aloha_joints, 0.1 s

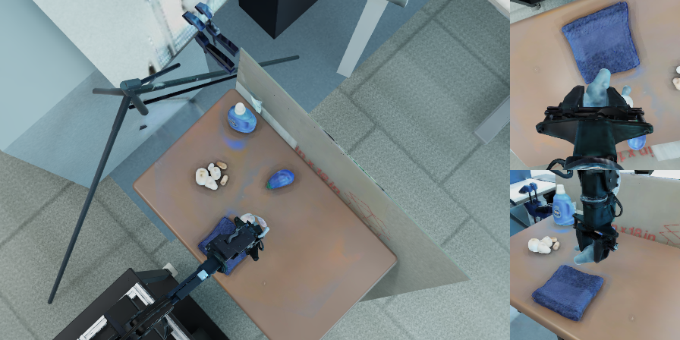R joints -2 8 20 0 60 13, 305 -12 80, 2 -1 -100, 29 96 0, 28. Camera 290 -56 1185, 12 13 -98, 72 -69 0
[-0.034, 0.138, 0.345, 0.009, 1.046, 0.236, 0.56]

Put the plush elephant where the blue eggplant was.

[-0.063, 0.349, 0.072, 0.016, 1.133, 0.207, 0.00]
